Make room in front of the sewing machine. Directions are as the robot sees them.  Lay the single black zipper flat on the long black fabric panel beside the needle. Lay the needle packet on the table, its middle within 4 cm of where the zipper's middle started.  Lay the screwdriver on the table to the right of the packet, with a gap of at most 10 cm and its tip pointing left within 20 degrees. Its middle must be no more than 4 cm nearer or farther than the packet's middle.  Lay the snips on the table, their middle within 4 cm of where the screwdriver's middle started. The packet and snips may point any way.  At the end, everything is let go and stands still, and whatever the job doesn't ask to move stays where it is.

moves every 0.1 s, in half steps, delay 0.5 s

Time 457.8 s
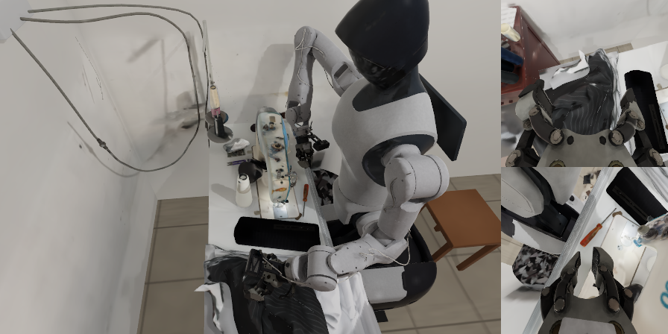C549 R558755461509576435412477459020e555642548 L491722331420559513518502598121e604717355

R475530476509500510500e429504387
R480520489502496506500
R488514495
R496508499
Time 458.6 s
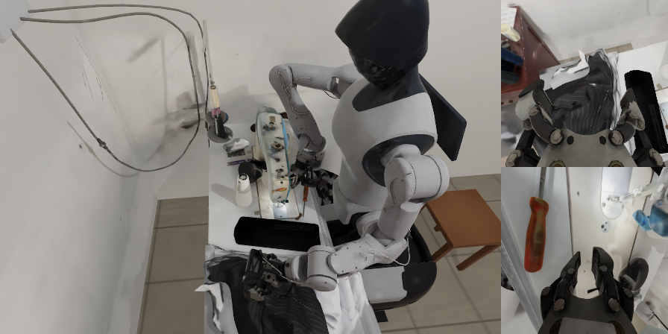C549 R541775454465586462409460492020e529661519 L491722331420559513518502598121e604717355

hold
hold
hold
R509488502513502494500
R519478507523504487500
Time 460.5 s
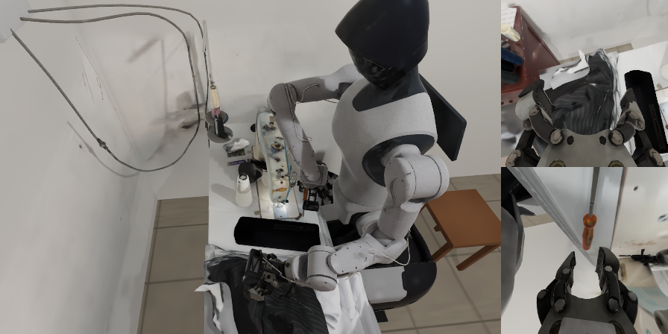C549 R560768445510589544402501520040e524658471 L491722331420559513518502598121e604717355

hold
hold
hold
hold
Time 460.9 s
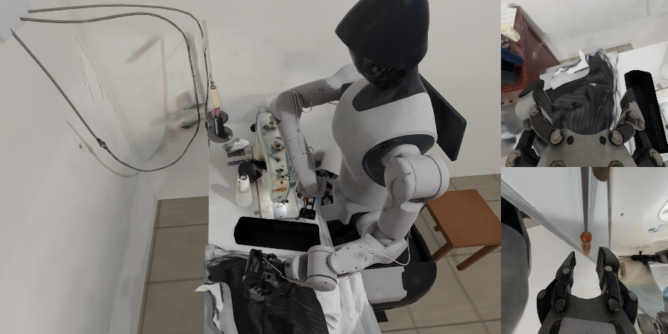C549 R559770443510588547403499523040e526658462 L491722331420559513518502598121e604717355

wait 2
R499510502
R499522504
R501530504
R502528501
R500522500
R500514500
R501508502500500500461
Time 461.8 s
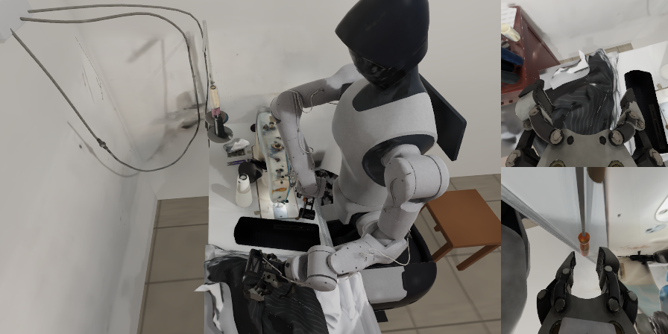C549 R558771443510588547403499523040e527658461 L491722331420559513518502598121e604717355

R502506501500500500461
R502504499500500500473
R502504499500500500477
R502504499498500501477
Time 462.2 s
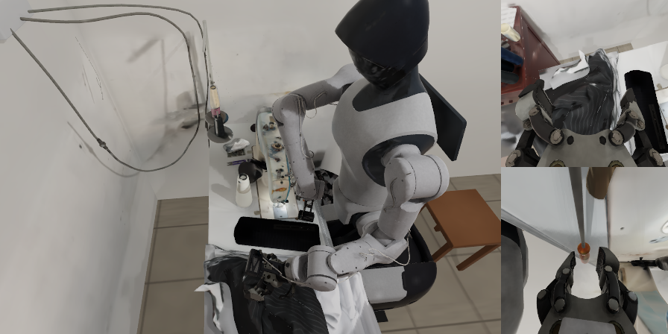C549 R558775443510588547403499523040e528658458 L491722331420559513518502598121e604717355

R502504499498500501476
hold
hold
hold
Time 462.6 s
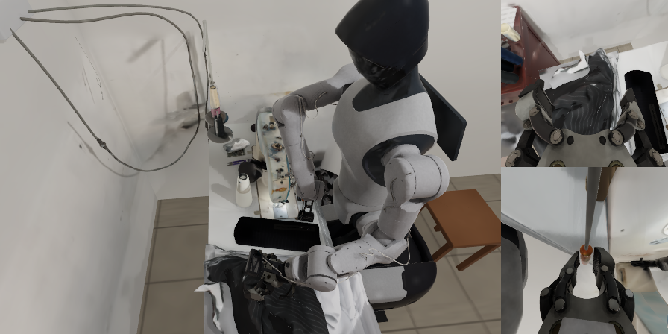C549 R558776443510587548403498523025e529658457 L491722331420559513518502598121e604717355

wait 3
R505484509491494498490
R509464516484488496490
R511440532479476491490
R512432542473468487490
R510412559471460477490
R507398569467454470490
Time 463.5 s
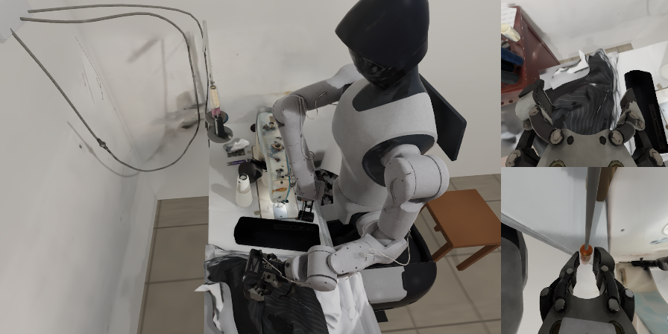C549 R559775444509589545402499521025e528655459 L491722331420559513518502598121e604717355

R496390574466450462490
R489390580469450457490
R475392574474452459490
R472394570478454460490
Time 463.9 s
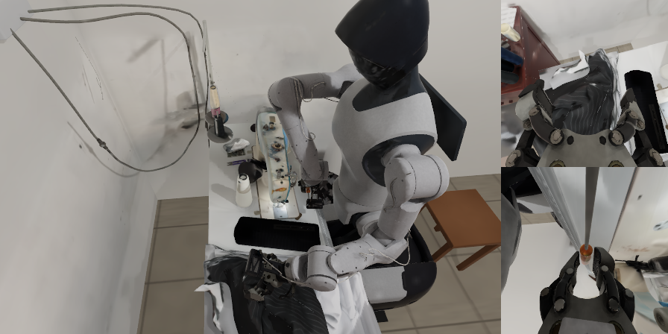C549 R563762451511594531401513497025e525640473 L491722331420559513518502598121e604717355

R462396558477458469490
R457396554474464474490
R447394540466478489490
R435374558463480496490e645362491
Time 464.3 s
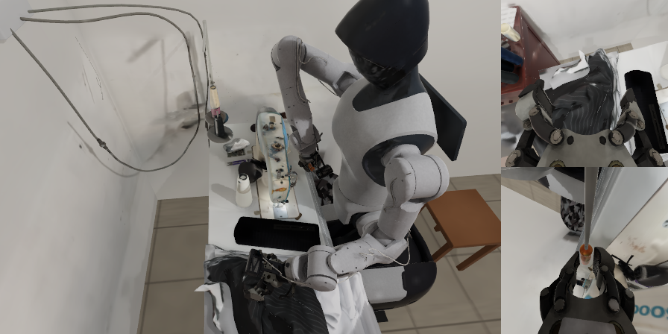C549 R563740467533592520420538453025e530619499 L491722331420559513518502598121e604717355

R405364560457492508490e658394537
R382356560451504518490e661436584
R353380554455510525490e618470581
R336412544462512529490e564496559
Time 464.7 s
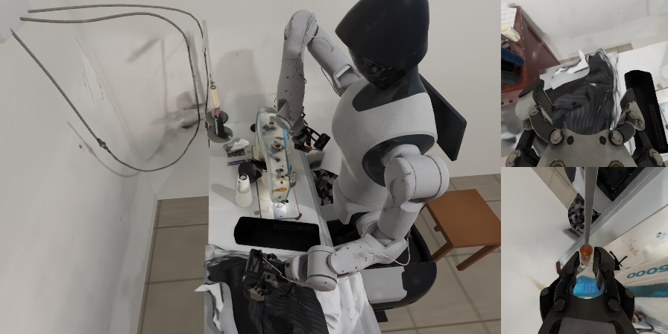C549 R557724474544589513442539429025e544607516 L491722331420559513518502598121e604717355

R341468532475512528490e501516527
R361510522484508523490
R382548523485508514490
R391568524486508510490
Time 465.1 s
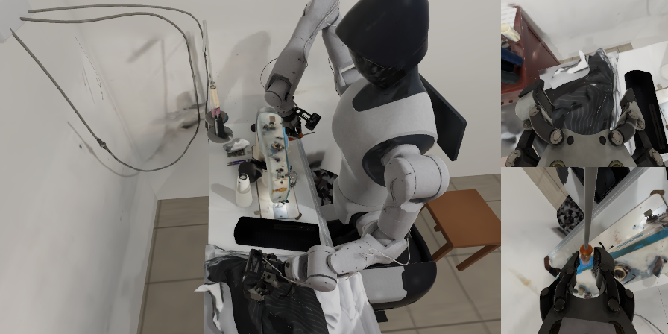C549 R540707481538592492442517421025e558596519 L491722331420559513518502598121e604717355

R408590526489510505490e420566496
R415600522488512503490e421574493
R422610510492516502490
R424612490493520504490
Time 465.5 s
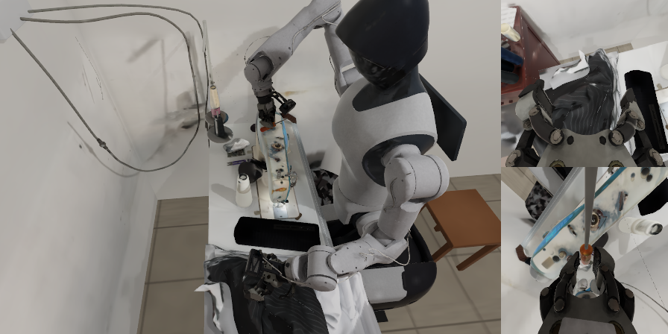C549 R510705486519595476436494423024e557600524 L491722331420559513518502598121e604717355

R431610463496526509490
R435606446500530515490
R441604446509536526490
R443608458521544538490e472562489
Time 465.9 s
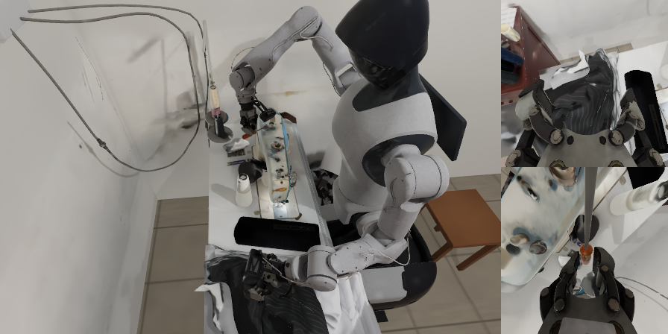C549 R491723489512594467430485430024e544613524 L491722331420559513518502598121e604717355

R457604487530548539490e472564481
R462602513534550538490
R468592540536546531490
R471580552536540525490
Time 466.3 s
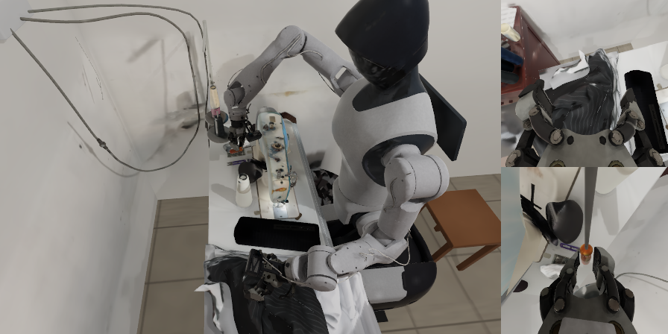C549 R474743481490594468419474448024e533628520 L491722331420559513518502598121e604717355

R469560559530534519490
R475550553524528512490
R478534548517522510490
R484528538514518506490
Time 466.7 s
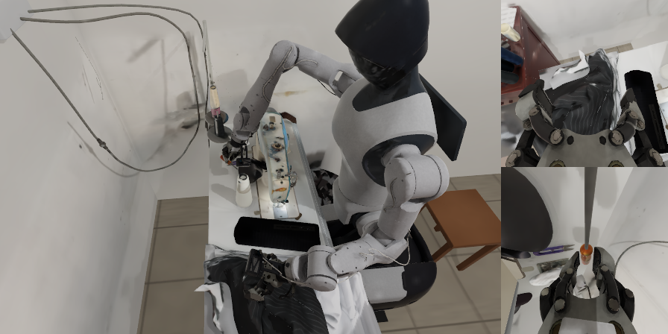C549 R463761485457590501414459470024e527640514 L491722331420559513518502598121e604717355

R488520530510512506490e494524464
R488516524509508504490e494516464
R489510520509504502490
R492508515506504500490
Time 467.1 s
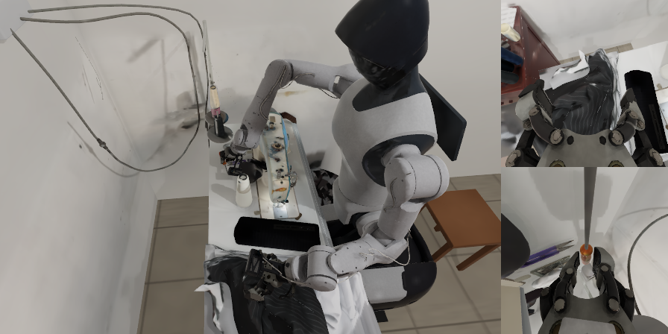C549 R457770497450582527414453481024e524651506 L491722331420559513518502598121e604717355

R498508509
R499506504
R501504504
R503502503
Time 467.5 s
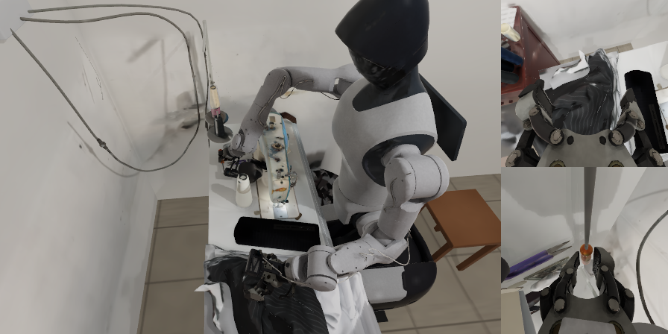C549 R454773502450579536414452485024e523656501 L491722331420559513518502598121e604717355

R502502501
R502502501
hold
hold
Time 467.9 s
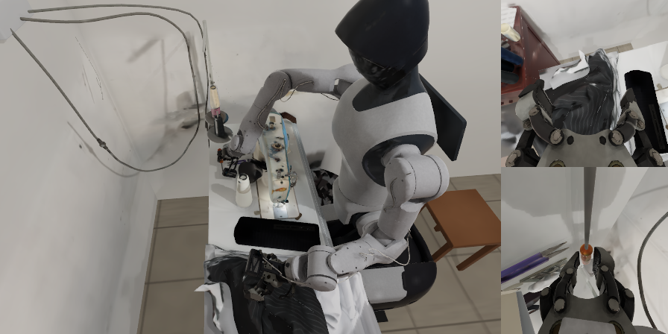C549 R453774503450578538413452485024e523658500 L491722331420559513518502598121e604717355

R499502504
R498504507
R496504509502502501490
R498504509
R498504507e497498480
R497502505e495498476
R492496500502500501490
R494498500
R496502501
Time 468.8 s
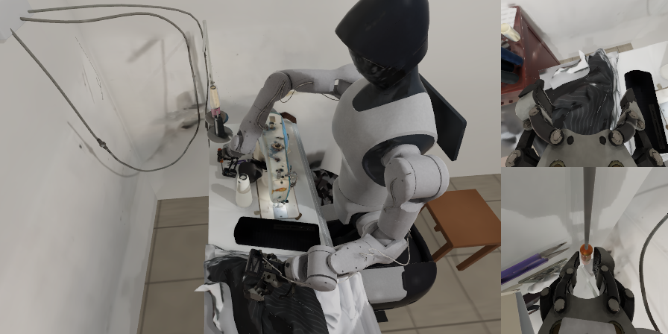C549 R453775505451578539413453485024e523658499 L491722331420559513518502598121e604717355

R500506500
R498506499e500504484
R500500500
R500500500500500500490
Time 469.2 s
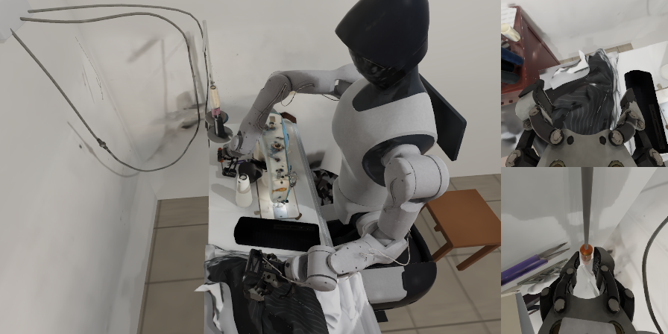C549 R453775506451577540413452486024e522658497 L491722331420559513518502598121e604717355

hold
hold
hold
hold
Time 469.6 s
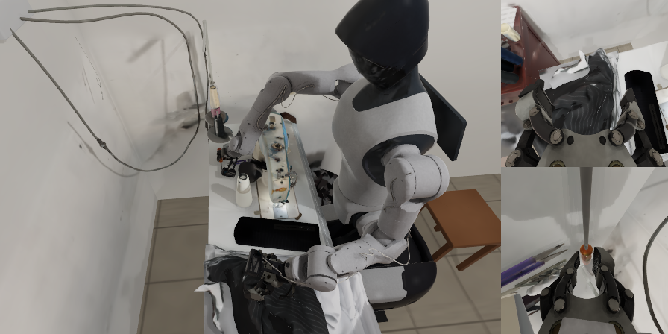C549 R452775506450577540414452486024e522659496 L491722331420559513518502598121e604717355

R499500498500500500514
hold
R501498498500500500507
R506500498
R507498496
R505496495e499486488
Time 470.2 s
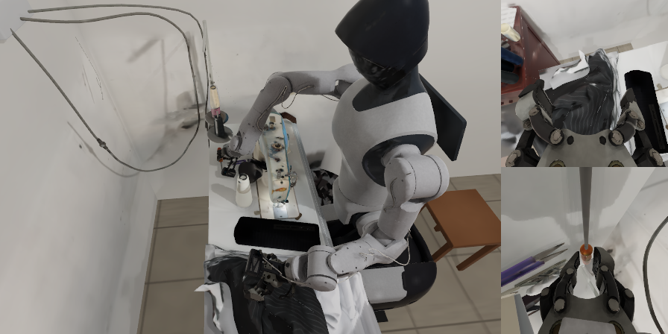C549 R452775506451577540413452486024e522658495 L491722331420559513518502598121e604717355

R512488490496502501500e497476488
R517482485495502504500
R530480496495514504500
R544482508494526502500
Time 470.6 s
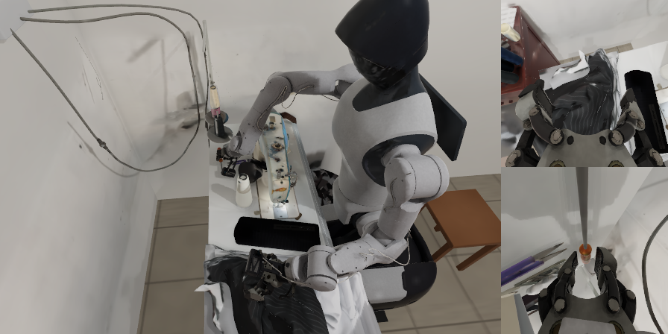C549 R453775506451577540413452486032e522657495 L491722331420559513518502598121e604717355

R549486518492534500500
R550488521489538499500
R549490526489542497500
R549492528488546495500
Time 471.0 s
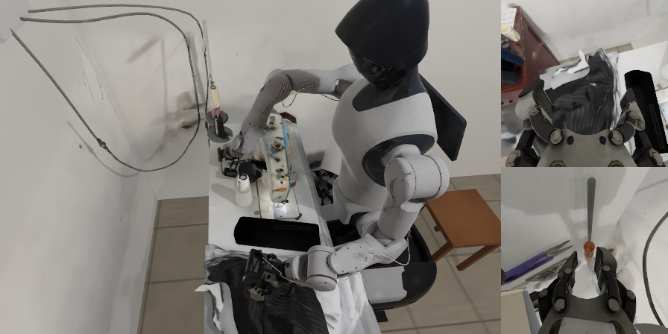C549 R457773504452578541414450492032e522654494 L491722331420559513518502598121e604717355

R549490528491550496500
R551490527493554498500e503490520
R547488526497554503500e503492512
R542484530502552508500
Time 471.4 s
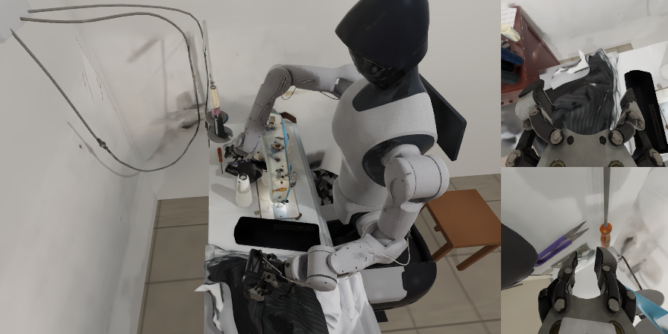C549 R468772508465581547414452519032e522651499 L491722331420559513518502598121e604717355

R538490539505552509511
R536500546505552509511
R526510563494546510514
R520516571482538509508
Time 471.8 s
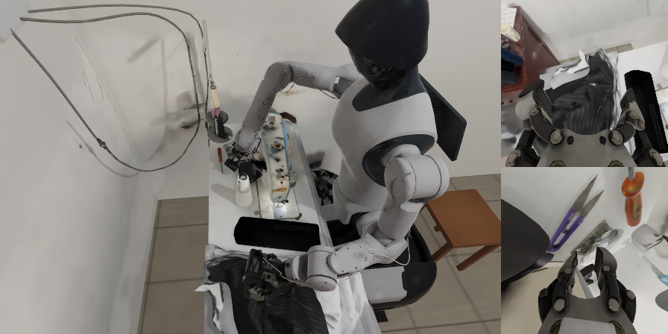C549 R480771513485584552427455552032e523650504 L491722331420559513518502598121e604717355

R508512566472530510509
R500504552465520510505
R492498531463512508500e535478565
R493498519462508506500e531482552
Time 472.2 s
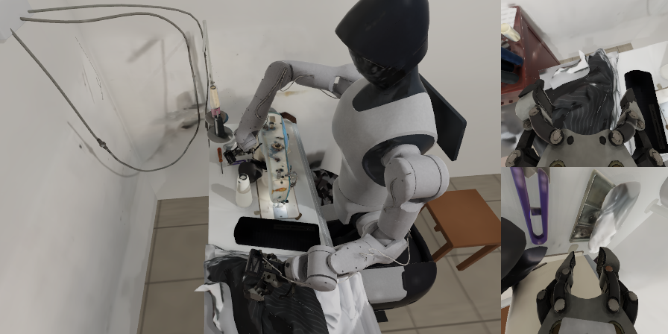C549 R487770521499583555452452573045e525650510 L491722331420559513518502598121e604717355

R486496510464504506500
R484494511466502505500
R483496505473500506500
R482496503480502503500
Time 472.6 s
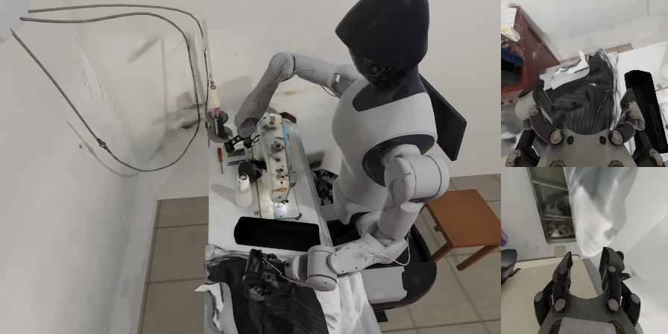C549 R488773530502594534465469588053e531650524 L491722331420559513518502598121e604717355

R490498501490502503500
R497500505
hold
hold
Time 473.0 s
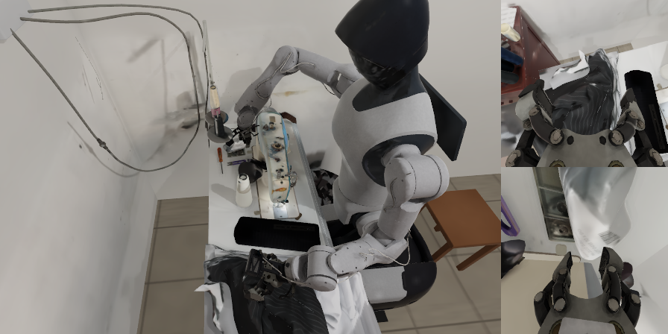C549 R486773530499599510465490593053e536649531 L491722331420559513518502598121e604717355

hold
hold
hold
hold
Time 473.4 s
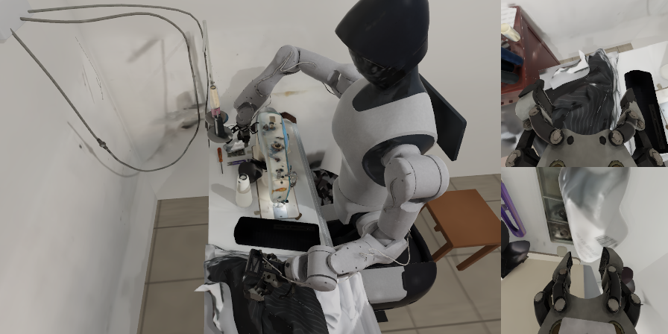C549 R485773530498600506466494594053e537649533 L491722331420559513518502598121e604717355

R501500502498500499500
R502504501
R505506503498502499500
R509508502496502499500
R507508502
R507508502496500499500e491498490
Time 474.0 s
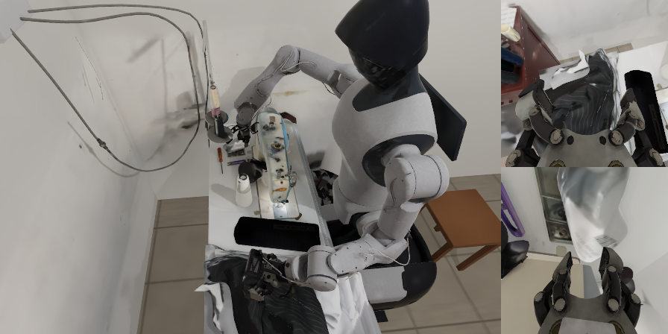C549 R485773530498600505466495594053e537649533 L491722331420559513518502598121e604717355

R506508500495500497500e488496487
R501504504
R496504499
R499508498
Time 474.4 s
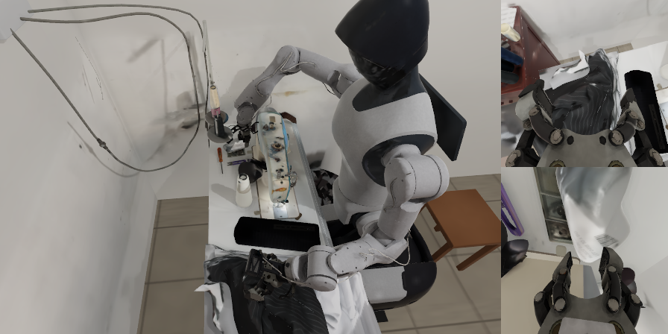C549 R486774530499600504467496594053e537650533 L491722331420559513518502598121e604717355

R501508498
R499506498
R499506496e489500484
R499508496e487500483
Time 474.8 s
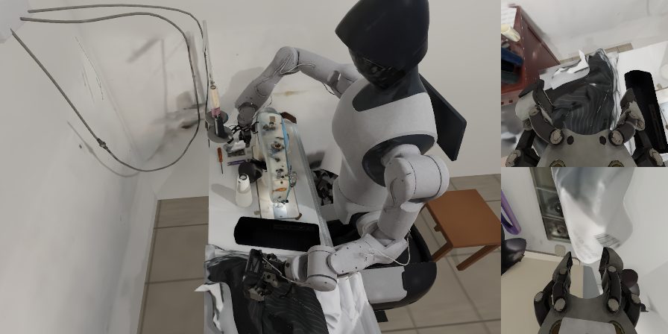C549 R487775531500600502467498594053e536650532 L491722331420559513518502598121e604717355

R498506501
R496502499500500500460
R499502498500500500460
R499500498500500500460
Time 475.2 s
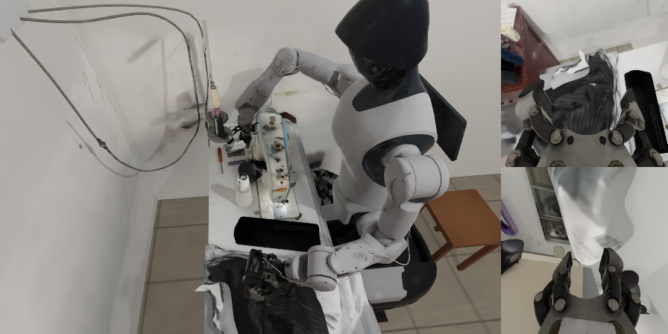C549 R487777530500600501467499595053e536650531 L491722331420559513518502598121e604717355

R501500498499500498467
R501500498499498498467
R500500500500500500467
hold
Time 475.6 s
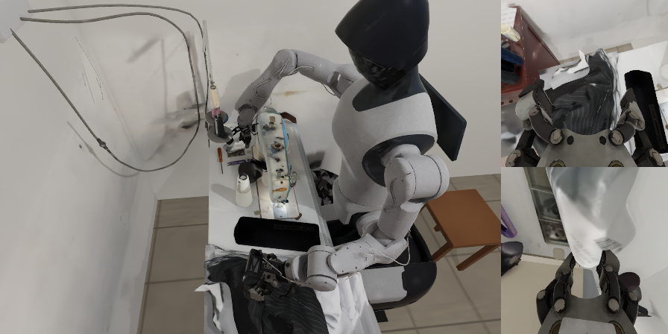C549 R487777531500600502467498594034e535650530 L491722331420559513518502598121e604717355

hold
hold
R501488496509508504490
R502474493519518509490
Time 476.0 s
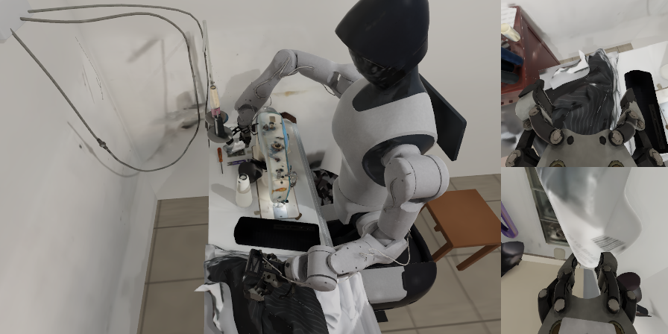C549 R487777530500600501467499594034e534650530 L491722331420559513518502598121e604717355

R503472481526518511490
R506478476529514508490
R508486454531504506490
R504492441535498505490
R500490425532492502490
